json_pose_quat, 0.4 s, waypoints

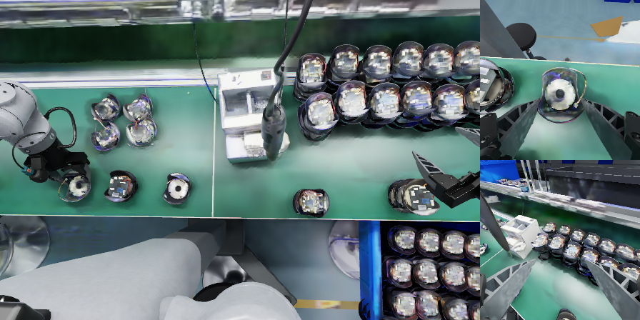R 243 -505 271, 70 38 -61, 48 -88 -1, 82. L 197 275 34, -49 -4 -87, -8 100 0, 66. Camera 155 -203 749, 13 6 -99, 1 -100 -6
{"right": {"position": [0.243, -0.505, 0.271], "rotation": [0.112, -0.869, -0.219, -0.430], "gripper": 0.082}, "left": {"position": [0.197, 0.275, 0.034], "rotation": [0.256, 0.039, -0.966, 0.011], "gripper": 0.066}}

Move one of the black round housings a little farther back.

{"left": {"position": [0.197, 0.276, 0.023], "gripper": 0.031}}
